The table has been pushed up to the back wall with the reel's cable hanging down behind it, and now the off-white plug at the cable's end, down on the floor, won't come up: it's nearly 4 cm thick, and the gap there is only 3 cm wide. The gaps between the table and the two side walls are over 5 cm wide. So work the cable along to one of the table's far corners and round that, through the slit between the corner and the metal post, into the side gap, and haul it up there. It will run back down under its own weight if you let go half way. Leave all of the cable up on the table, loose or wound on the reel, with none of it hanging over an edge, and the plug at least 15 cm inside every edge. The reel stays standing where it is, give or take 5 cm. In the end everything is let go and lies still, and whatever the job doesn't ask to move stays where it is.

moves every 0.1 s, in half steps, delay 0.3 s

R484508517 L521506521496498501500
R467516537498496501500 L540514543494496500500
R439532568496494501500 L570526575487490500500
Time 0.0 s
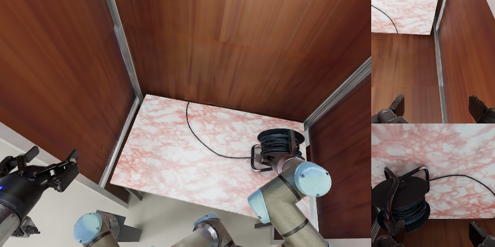C560 R580689324511587549403500523088 L421613304504549587401493509087

R425540585494492502500 L583532592485488500500
R409548602494492502500 L593540610484488501500
R406550605494490500500 L588544616484488501500
R402552608494490500500 L582554622483486499500
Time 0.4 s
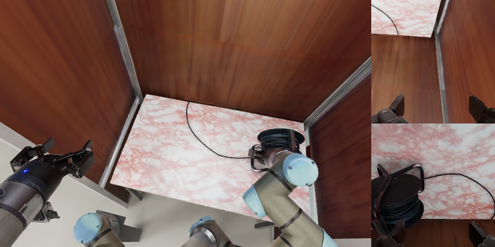C560 R570693334510587547402500520088 L431617315500555583400494504087

R404552607494492500500 L576558624483486499500
R409552608494492502500 L562564626484486496500
R411556609494492502500 L556566627484486496500
R416560610494494502500 L546574628484486496500
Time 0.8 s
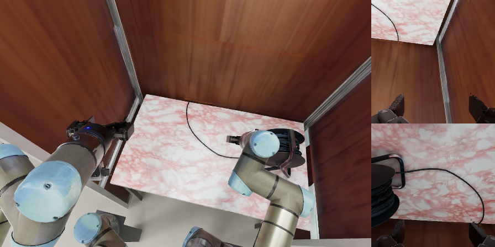C560 R553702354507589544401500514088 L447626337494564577400494497087

R418564612494494500500 L542576627482486497500
R422568610494496500500 L531582626484486494500
R424572610494496500500 L524584626484484494500
R428576611494496502500 L515592623484484494500
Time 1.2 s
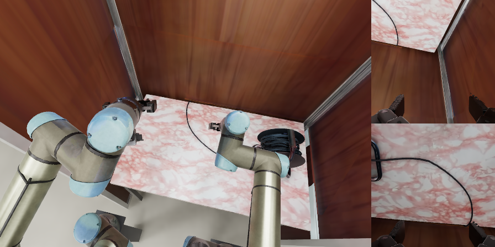C560 R537713374504591541401500510088 L456640360489572569401495489087

R431578612494496502500 L511594622484484494500
R437582612 L501598618486486494500
R437584612496498499500 L497600618486486494500
R438586610496498499500 L488604614484484494500
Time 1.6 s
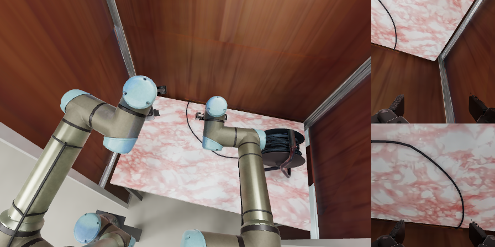C560 R524727394502593538400500507088 L460656383485579559402497479087

R438586610494498500500 L485608613484484494500
R438586610 L478608609486484494500
R439586612494498500500 L473612606487484491500
R444580602 L468608597487484491500
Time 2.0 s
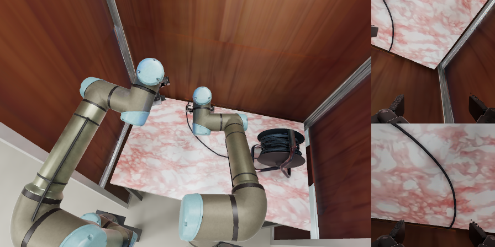C560 R512742415502594535400500506088 L458675404483585550405498470087

R450574592494498500500 L466604591487484491500
R463554565 L475582570490488495500
R472540546 L478564554493492496500
R487520520 L489530526
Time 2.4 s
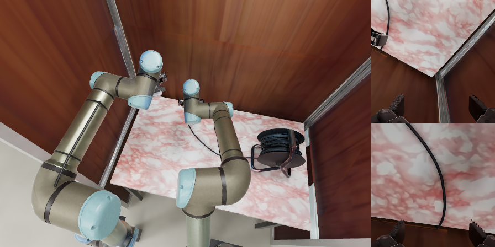C560 R502756434502595532400500505088 L453696422483590540408500461087

R494510508 L493512512
hold
hold
R500528506498500501484
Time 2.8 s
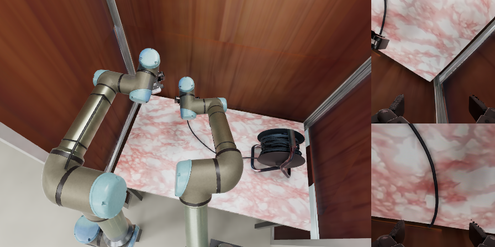C560 R499761440502595532400500505088 L450704429483591537409500458087

R500554513496500501484
R498584521496500501460
R499594523496500501474
R500586521496500499469
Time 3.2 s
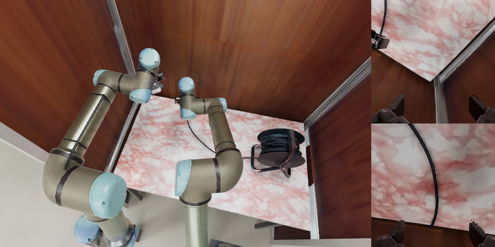C560 R498765440501595530400500505073 L450704429483591537409500458087

R501570518496500501485
R503558516498500501493
R503556516
R503552516
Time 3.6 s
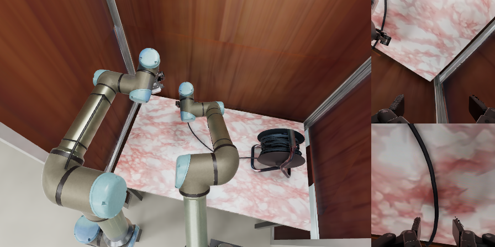C560 R498780444501596528400500505041 L450704429483591537409500458087

R503550516
R501534510500500500460
R502518506500500500460
R502504501500500500461
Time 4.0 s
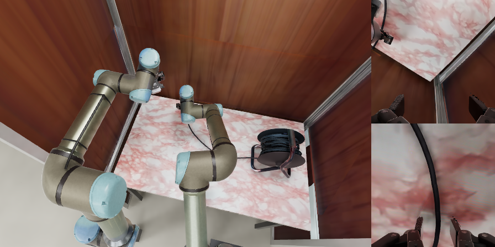C560 R498790447501596528400500504040 L450704429483591537409500458087

R502504501500500500477
R502502501500500500492
R501502502500500500493
R500502500500500500493
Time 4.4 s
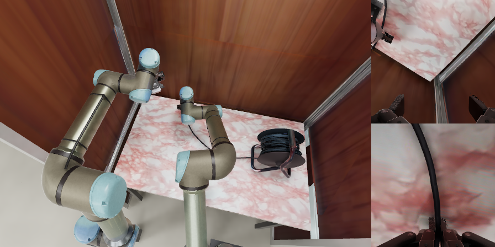C560 R498792447501596528400500504008 L450704429483591537409500458087

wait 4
R497486476500496500493
R495472454500490500493
R489446420500482500493
R486434404502478499493
R490432386502474499493 L514514504498502501500
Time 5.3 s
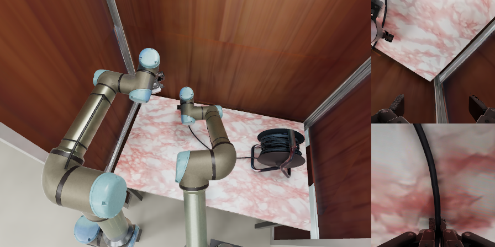C560 R498791443500596527400500502008 L450704429483591537409500458087

R492436381502474499493 L525526507498504499500
R499446377500472500493 L550552513494508500500
R508452377500474500493 L561566516493512498500
R512460376500472500493 L581588520491516498500
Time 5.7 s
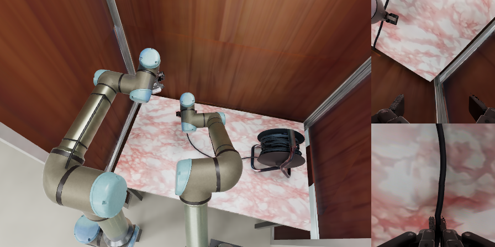C560 R496780424496596527401500487008 L452706430483592536409500459087

R513460373502474499493 L588592522491518496500
R513462373502472501493 L594602522489518497500
R515462373502474501493 L593600525489518497500
R515462375500472500493 L593602525489518497500
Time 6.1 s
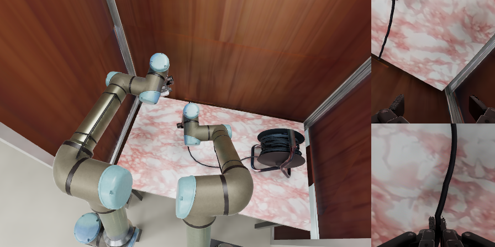C560 R498773400492596526405500470008 L465720433488594533406499467087

R513462373500474500493 L595602524489518497500
R513466382500474500493 L592600523489518497500
R512468390500476500493 L592598523491518496500
R509476418500482500493 L578584519491516498500
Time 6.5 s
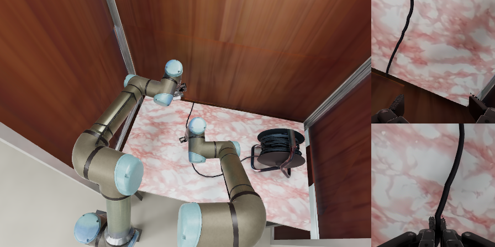C560 R501766377487596524411500453008 L482739438493596527402499478087

R505482440500488500493 L567572516493514498500
R502492472 L545548510494510500500
R500494487 L533536507496506499500
L515516502
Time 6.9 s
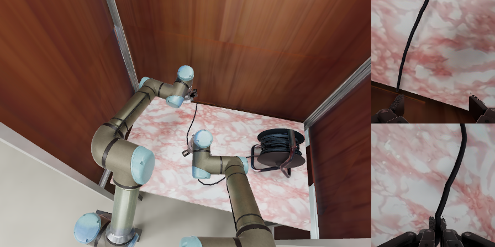C560 R503762360484596523418500443008 L497754442497597522401500488087

L508508500
hold
hold
hold
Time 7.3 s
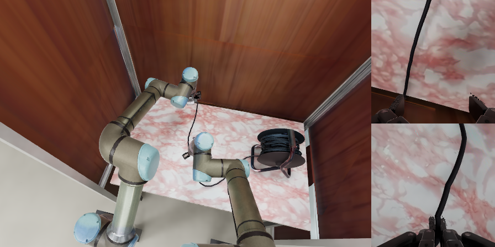C560 R503762359484596522418500442008 L501759443498598520400500491087

hold
hold
hold
hold
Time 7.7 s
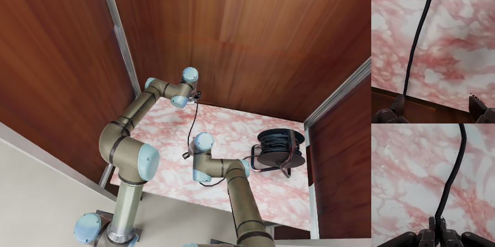C560 R503761359484596522418500442008 L501759443498598520400500491087

hold
hold
hold
hold
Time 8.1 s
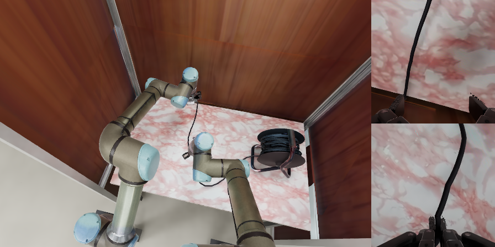C560 R503761359484596522418500442008 L501759443498598520400500491087

hold
hold
hold
hold
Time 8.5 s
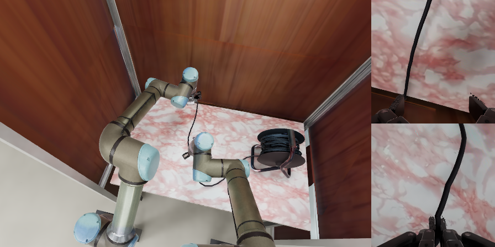C560 R503761359484596522418500442008 L501759443498598520400500491087

hold
hold
hold
hold
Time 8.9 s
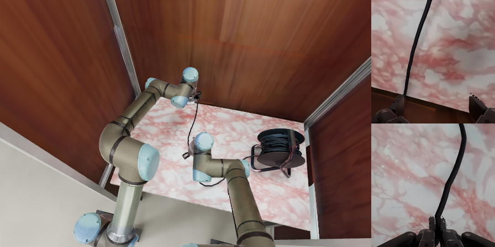C560 R503761359484596522418500442008 L501759443498598520400500491087

hold
hold
hold
hold
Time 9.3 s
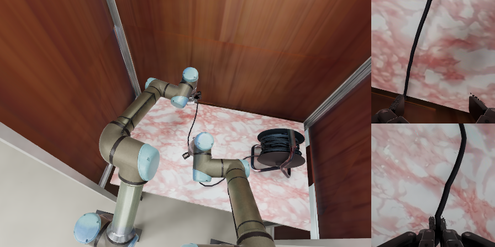C560 R503761359484596522418500442008 L501759443498598520400500491087

hold
hold
hold
hold
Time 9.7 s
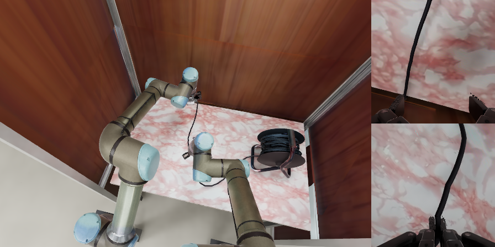C560 R503761359484596522418500442008 L501759443498598520400500491087

hold
hold
hold
hold
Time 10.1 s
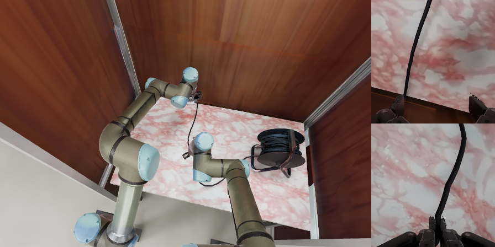C560 R503761359484596522418500442008 L501759443498598520400500491087

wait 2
L515518500498506501488
L530536502496512499488
L549560502494520500469
L557570504494524500479
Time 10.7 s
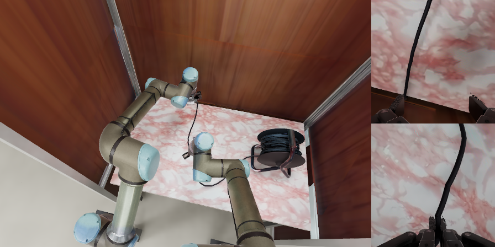C560 R503761359484596522418500442008 L501760443498598520400500491087

L557574504494524500464
L548570507494520500478
L531560507496512499484
L521554506498508501500
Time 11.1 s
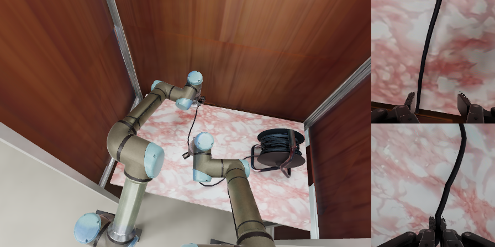C560 R503761359484596522418500442008 L511772443501599516400500505055

L510548507
L507550508
L500548508
L500548508
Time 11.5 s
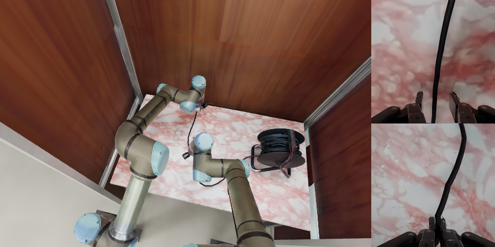C560 R503761359484596522418500442008 L516783444501599514401500512038

L499532504500500500461
L499518504500500500461
L499500502500500500461
L499500502500500500476
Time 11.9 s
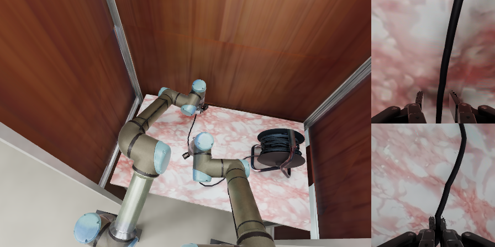C560 R503761359484596522418500442008 L516791445501599514401500512038

L499498502500500500490
L499498502500500500493
L499498502500500500493
L498500501500500500493
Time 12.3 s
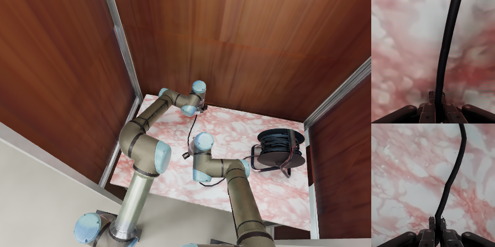C560 R503761359484596522418500442008 L516791445501599513401500512007

hold
hold
hold
hold
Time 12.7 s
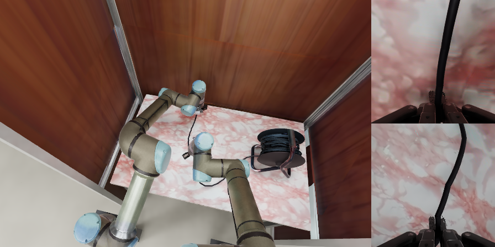C560 R503761359484596522418500442008 L516791446502599514401500512007

R498516515500504500493 L487476504504488501493
R495530533500510500493 L476450509509474502493
R490556559500516500493 L463418517515460502493
R488568572500522500493 L459408518519454501493
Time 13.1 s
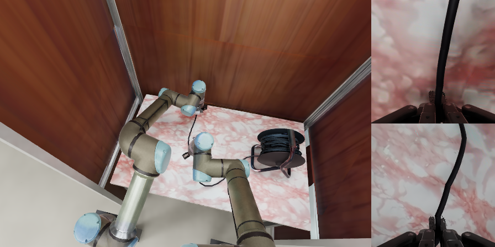C560 R503762359484596523418500443008 L515791446501599514401500510007

R485584586500526500493 L447408524520452503493
R484588588500528500493 L439414526520454503493
R485584584500524500493 L421426538518456505493
R485576577500522500493 L409432543518454505493
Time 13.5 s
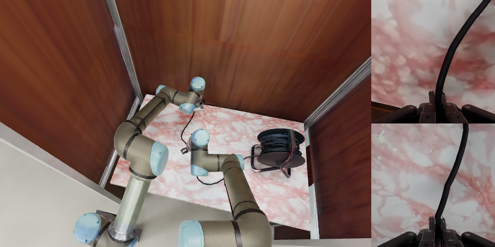C560 R501773372487596525411500454008 L508776449495597524402499483007

R488558558500516500514 L392448552517456508493
R491544542500514500506 L387456556515460508493
R495520520500506500537 L384464559515464508493
R498506509500502500528 L384466559515464508493
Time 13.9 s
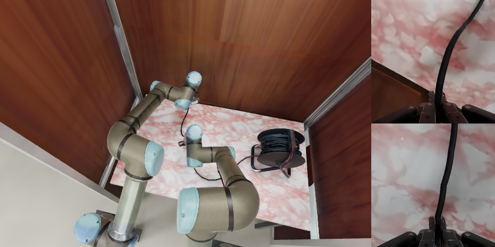C560 R499787387491596527405500468008 L491764457483594531411499455007

R500470494498500501535 L383472555515466508493
R502442485498500501523 L382474553514468511493
R514410475502500499516 L386482544511474509493
R524404468502500499507 L393484540511478509493
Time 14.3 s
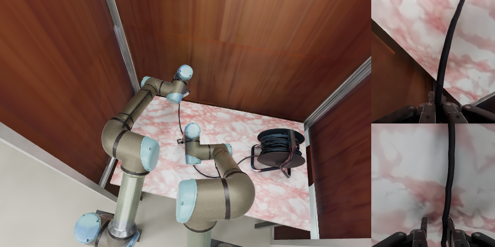C560 R498788389491596527405500470040 L470758467470589534423499436007

R549404452504500501511 L395490533510482507493
R564410442507500502505 L394488531509484510493
R586416429511498503509 L395494527507488510493
R593416425512498505505 L401490525509490510493
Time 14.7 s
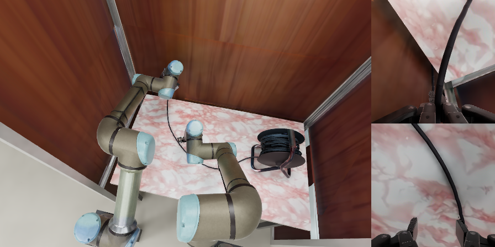C560 R502771383491596528404500470056 L449755475460585535434500425007

R600418423512498505508 L418496520507492510493
R600416423512498505500 L432494516507492508493
R600418423511498503507 L443490511507492510493
R600416421511498503500 L442494507509492510493
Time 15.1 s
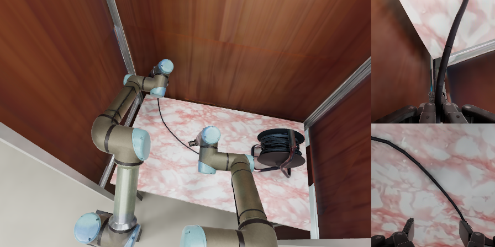C560 R519755370489593535405500469066 L431755479452580536440500420007

R598418421511500503508 L454488484507492510493
R598418421512500505505 L461484468507494508493
R598418423512498505508 L476474453504496507493
R600418423512498505500 L482474451504498505493
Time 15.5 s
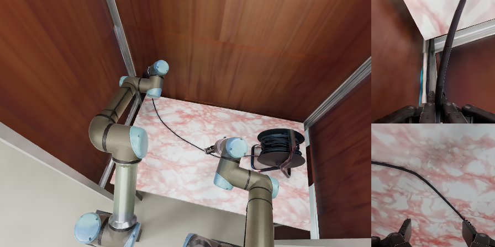C560 R538739356486590541405500469073 L421754480445575537444500417007

R599416425511498503508 L487462441503498503493
R597418426511500503500 L487454433505498503493
R582430438509498504506 L486442423505500503493
R568444449509498502500 L485440419504500505493
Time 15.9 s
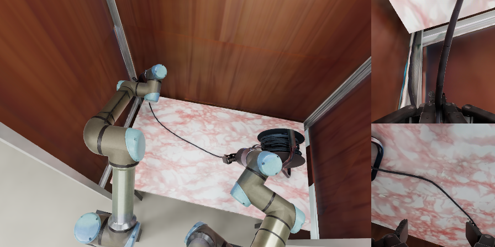C560 R556724341483586548405500468081 L417750471442572537445499416007

R544462466507498502500 L489444426
R533472476 L490452438
R516488489 L494472466
R507494496 L498486486
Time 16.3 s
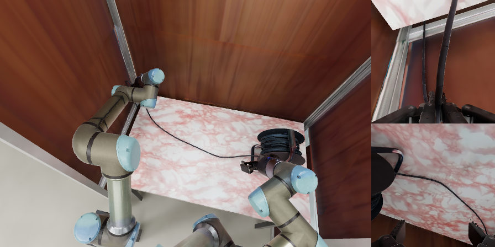C560 R569713331482583552406500467086 L414740457440570538446499416007

hold
hold
hold
hold
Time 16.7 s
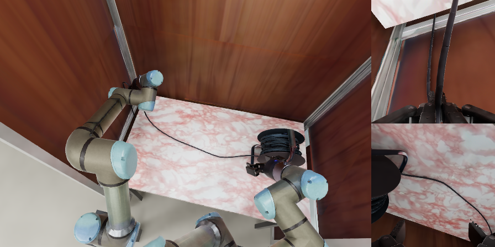C560 R571711330481583553406500467086 L413737452440570538446500416007

hold
hold
hold
hold
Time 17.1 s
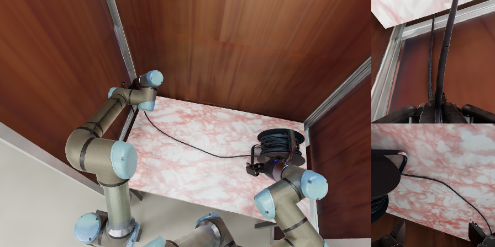C560 R571711330481583553406500467086 L413737452440570538446500416007

hold
hold
hold
hold
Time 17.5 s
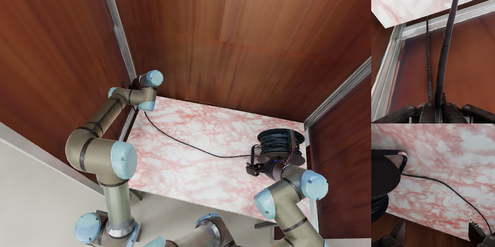C560 R571711330481583553406500467086 L413736452440570539446500416007

hold
hold
hold
hold
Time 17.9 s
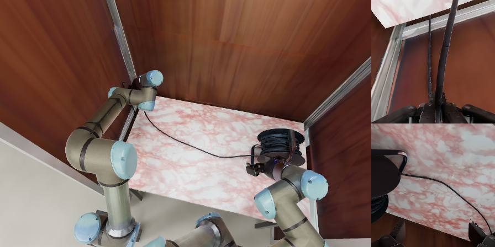C560 R571711330481583553406500467086 L413736452440570539446500416007

hold
hold
hold
hold
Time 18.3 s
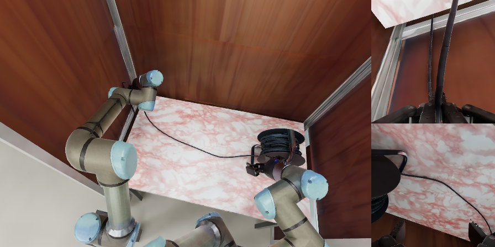C560 R571711330481583553406500467086 L413736452440570539446500416007

hold
hold
hold
hold
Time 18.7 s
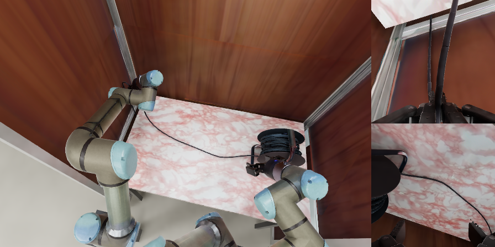C560 R571711330481583553406500467086 L413736452440570539446500416007

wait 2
L499472490502500501493
L496444480
L495410468503500503493
L492400465502500506493
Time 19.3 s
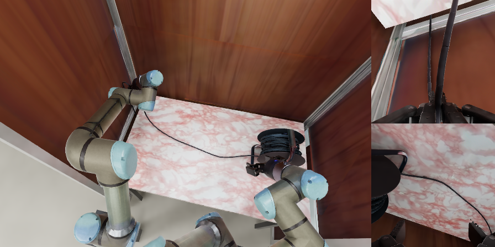C560 R571711330481583553406500467086 L413735452440570539446500416007

L493392471
L495398476501502504493
L497406484
L499412488501502502493
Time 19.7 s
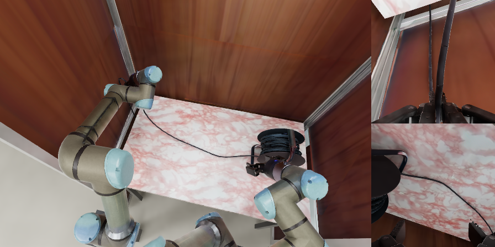C560 R571711330481583553406500467086 L412718446438567540446500416007

L498414494502502501493
L498414494
L498414492501502502493
L498414492501502502493
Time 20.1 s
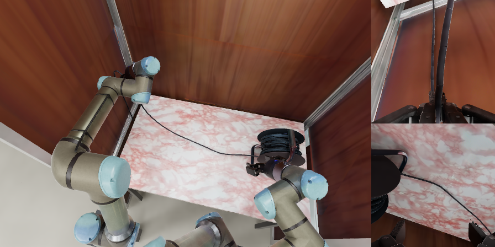C560 R571711330481583553406500467086 L412701444438567541445500417007

L500414492
L500414494501502502493
L500426494
L498436494501502502493
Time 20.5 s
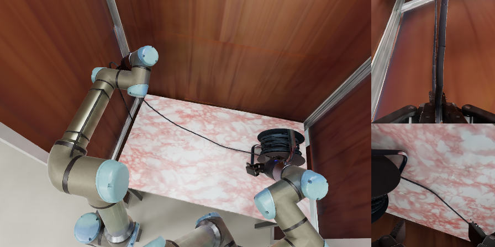C560 R571711330481583553406500467086 L411685443438566543444500417007

L499464496
L499484498
hold
hold
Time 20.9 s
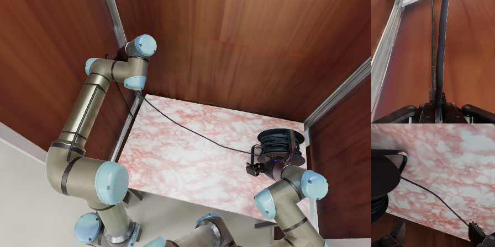C560 R571711330481583553406500467086 L411673441437565543443500418007

hold
hold
hold
hold
